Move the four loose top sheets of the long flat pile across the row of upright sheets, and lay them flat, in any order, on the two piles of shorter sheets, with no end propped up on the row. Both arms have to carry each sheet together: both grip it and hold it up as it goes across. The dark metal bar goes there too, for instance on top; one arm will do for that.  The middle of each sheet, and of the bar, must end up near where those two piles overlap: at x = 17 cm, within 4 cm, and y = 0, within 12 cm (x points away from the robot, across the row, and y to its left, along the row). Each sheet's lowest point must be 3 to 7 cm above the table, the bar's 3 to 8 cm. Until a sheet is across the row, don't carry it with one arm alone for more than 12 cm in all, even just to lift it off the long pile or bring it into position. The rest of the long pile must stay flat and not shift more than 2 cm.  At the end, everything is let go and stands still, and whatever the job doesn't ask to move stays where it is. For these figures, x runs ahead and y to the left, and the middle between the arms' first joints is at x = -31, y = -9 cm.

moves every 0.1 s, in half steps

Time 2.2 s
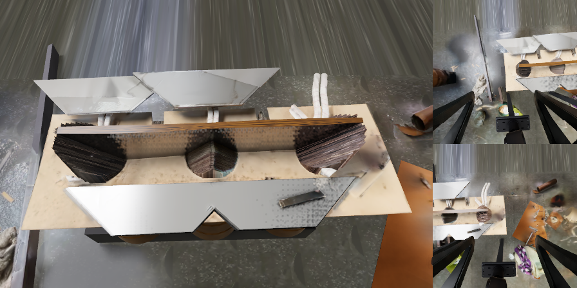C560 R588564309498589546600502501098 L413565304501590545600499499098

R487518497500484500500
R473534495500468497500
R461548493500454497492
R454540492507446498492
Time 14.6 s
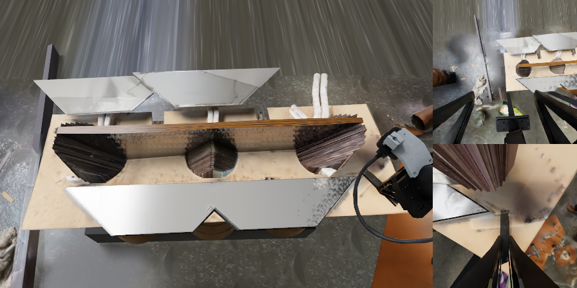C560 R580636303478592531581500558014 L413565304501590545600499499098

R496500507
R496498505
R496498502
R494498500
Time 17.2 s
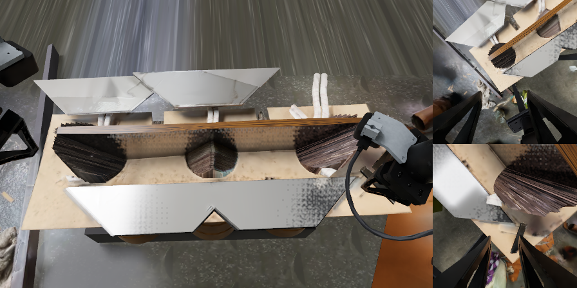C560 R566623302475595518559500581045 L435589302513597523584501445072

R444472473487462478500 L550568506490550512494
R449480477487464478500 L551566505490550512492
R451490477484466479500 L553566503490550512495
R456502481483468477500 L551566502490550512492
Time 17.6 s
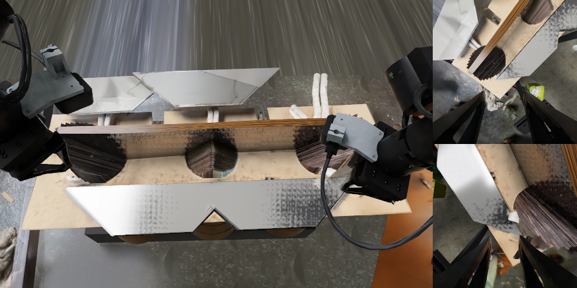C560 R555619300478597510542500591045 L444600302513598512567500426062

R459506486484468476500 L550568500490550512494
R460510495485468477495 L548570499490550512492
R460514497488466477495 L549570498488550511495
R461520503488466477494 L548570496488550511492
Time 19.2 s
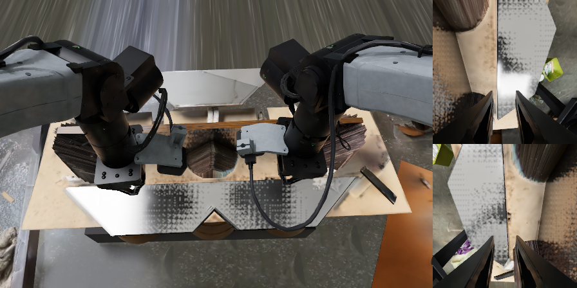C560 R532628306494599492502508600035 L465627301503600491511490401037

R500506487493486484500 L513512500496514505500
R506504487495488485500 L508506499496512505500
R509504487493490486500 L503502500497508503500
R513502488495492488500 L500498500497506503500
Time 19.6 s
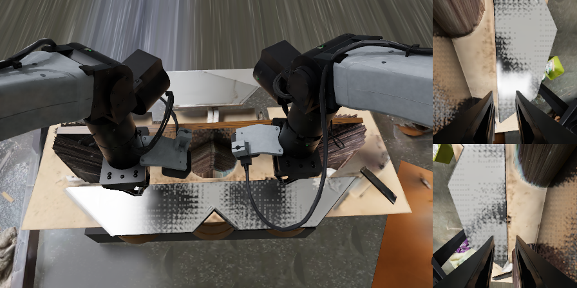C560 R531628306495600492499508600035 L467629301502599490507490401037

R513502488495492488500 L501498498497506503500
R513502488495492488500 L500498500497506503500
R513502488495494488500 L500498500499504504500
R510502488496494489500 L498500496496504505500
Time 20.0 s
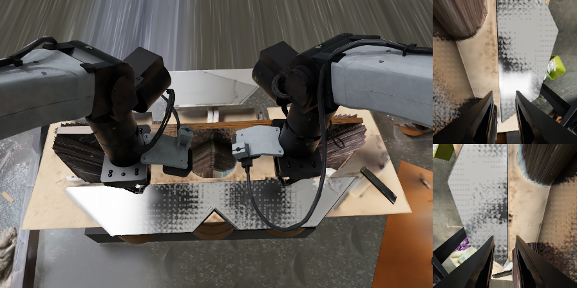C560 R532628305498600490498510600035 L467628302502600491506491401037

R508500491497496492500 L497500492496502505500
R505500494498498496500 L495500490495502503500
L493500489
L495500490
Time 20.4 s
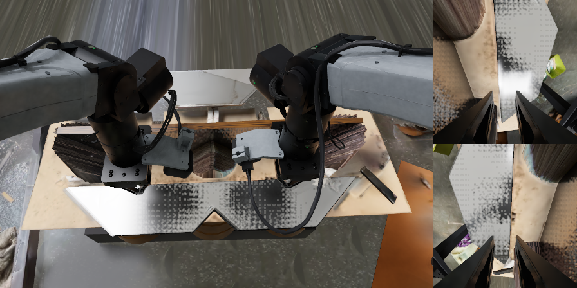C560 R532628304501599489496511599035 L467628302501599490505490401037

L495500493
L498500496
hold
hold
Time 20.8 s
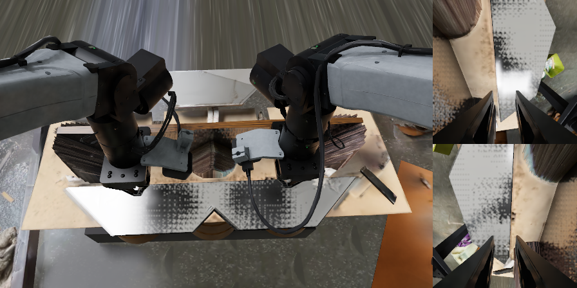C560 R532628304501599489496511599035 L467629301500599489505489401037

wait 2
R500512503 L500512503
R499520507 L500522506
R499522507 L499524507
R498528509 L501528508
R497528510 L501526511
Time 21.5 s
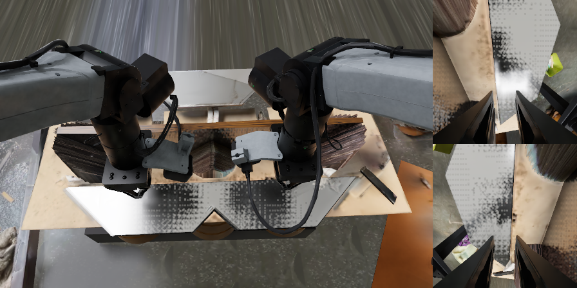C560 R533630304502599488496512599035 L467631301499599487505487401037

R498526509 L502524510
R499524510503500503494 L499526510504500498493
R498524511503500503494 L498526509504498498493
R498524511503500503495 L496528507504498498495
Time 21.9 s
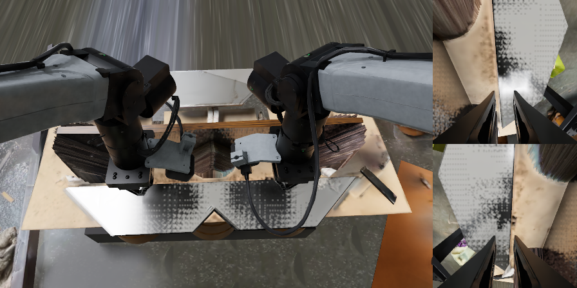C560 R532632305502599488496512599030 L467633302500599488505488401030

R498524509 L496526505
R499522507 L496524505
R499522507 L497524503
R499518507 L497520503
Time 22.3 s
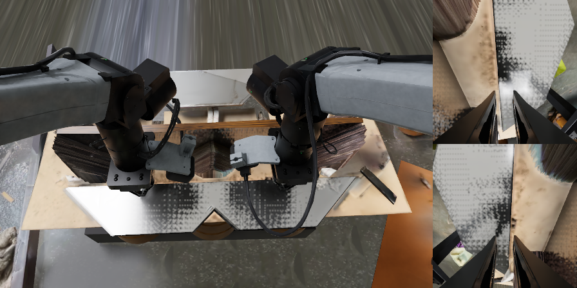C560 R532634305502599488496512599028 L467634302500599488505488401029

R499516507 L497518503
R499512507 L497516503
R500512506 L497516503
R500512506 L496514502
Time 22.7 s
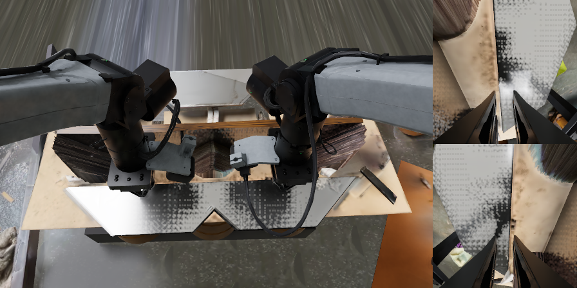C560 R532635305501599488496512599028 L467635302500599488505488401029

R500512506 L496514502
R499510504 L497512503
R499506504 L499506504
R499504504 L500506503
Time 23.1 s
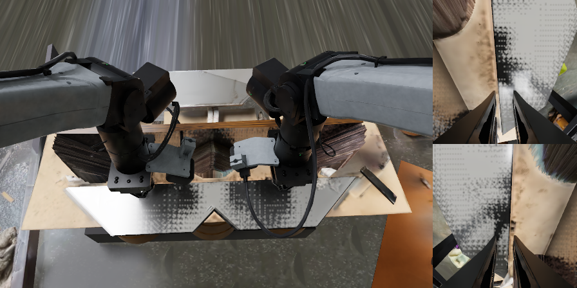C560 R532636305501599489496511599028 L467635302500599488505488401029

R500502503 L500506503
R500502503 L500506503
R500502503 L500506503
R500502503 L500506503
L500506503
L500506503
R500500503500500500485 L500502506503500500485
R500498503500500500485 L501496508503500500485
R500494503500500500488 L498492506503500500488
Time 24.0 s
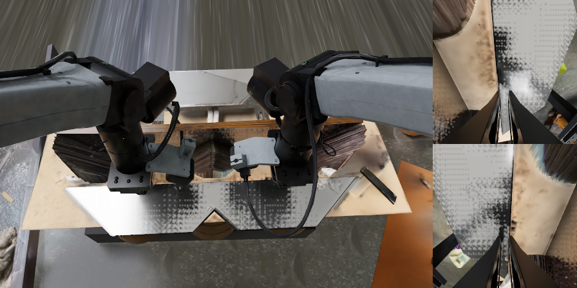C560 R532635305500599488496512599014 L467635302500599488504488401014

R500488497498500499494 L500492500500500500494
R500488482494500498500 L499490486496500499500
R502488470491500498500 L499490473493500499500
R503488469491500498500 L498490472493500499500
R504486461489502498500 L496488465490498499500
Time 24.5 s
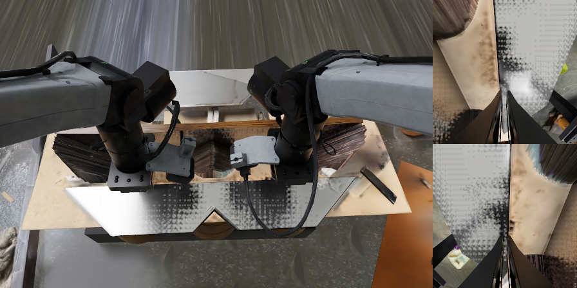C560 R532635305500599489496511599009 L467635302500599489504489401010

R504484456487502497500 L495484459489498501500
R505482449486502498500 L495482454487498500500
R505482449484500497500 L495482454486498501500
R504478446484500497500 L495482451486498501500
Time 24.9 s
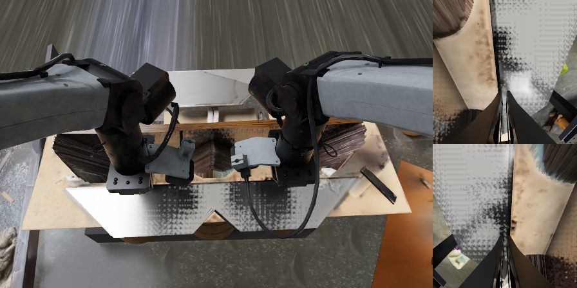C560 R532635305500599489496511599009 L467635301500599489504489401010

R504482443484500497500 L496480449486498501500
R504482437484500497500 L497478445486498501500
R504480440484502497500 L497478448486498501500
R503480447484502497500 L498478453487496500500
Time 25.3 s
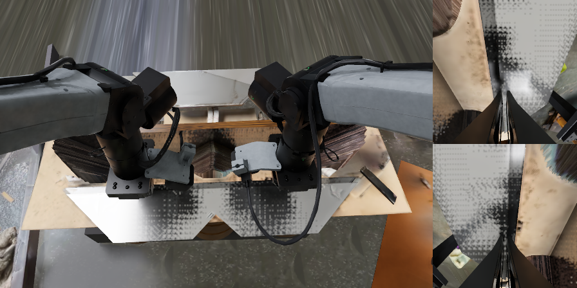C560 R532635302500599488495512599009 L467635299499599488504488401009

R502478454487502497500 L498482459487496500500
R504478456487502497500 L497482461489496498500
R504478456487502497500 L498482462489496498500
R500500500500500500500 L500500500500500500500
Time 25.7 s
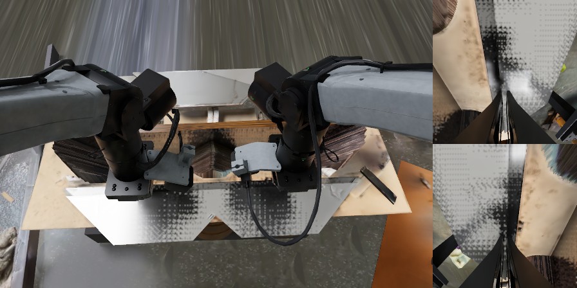C560 R532635302500599488495512599009 L467635298499599488504488401009

L500500500
hold
R497498497
R497498497
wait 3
R500498487501502498505 L500500487500498500505
R502498476501504498505 L501500474501496498505
R503496466504504498525 L500498466504496498525
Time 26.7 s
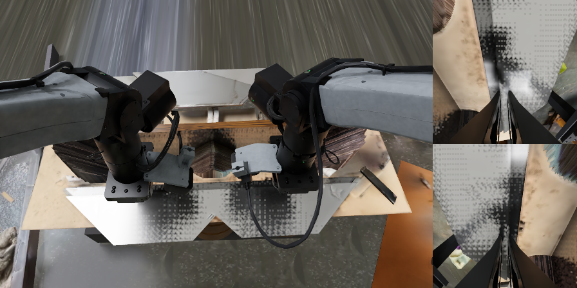C560 R532635301500599488495512599018 L467635297499599489504489401019

R503496460505502497522 L501496462504496498522
R504496459505502497536 L503496460503496500536
R503496460504504498526 L501496462503496500525
R503496460503504500538 L501498462503496500536
